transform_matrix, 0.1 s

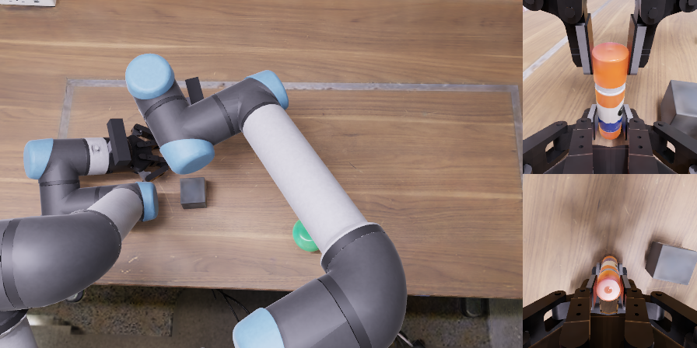R 584 233 115, 0 0 -100, -96 -29 0, 25. L 581 244 40, 24 -83 -50, -96 -28 0, 25. Camera 158 49 1246, 30 0 -95, 2 -100 0
right matrix: 0.286 -0.958 0.005 0.584 -0.958 -0.286 -0.003 0.233 0.004 -0.004 -1.000 0.115; gripper: 0.025
left matrix: 0.142 -0.960 0.241 0.581 -0.481 -0.280 -0.831 0.244 0.865 0.002 -0.502 0.040; gripper: 0.025

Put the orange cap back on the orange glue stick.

right matrix: 0.285 -0.959 0.004 0.584 -0.959 -0.285 -0.004 0.233 0.005 -0.003 -1.000 0.111; gripper: 0.000
left matrix: 0.142 -0.960 0.241 0.581 -0.480 -0.279 -0.832 0.244 0.866 0.002 -0.500 0.040; gripper: 0.000
